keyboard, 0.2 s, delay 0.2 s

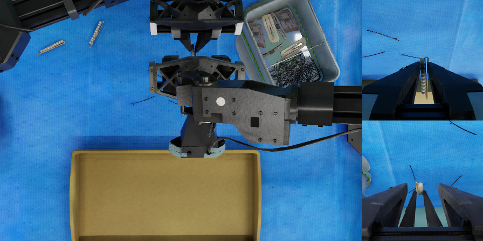R 32 580 97, -3 94 34, -100 -3 -2, 32. L 36 597 141, 1 94 -35, 100 0 1, 7. Camera 699, 2 100 0, 100 -2 0

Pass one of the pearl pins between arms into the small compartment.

R> f1 x32 L> x7
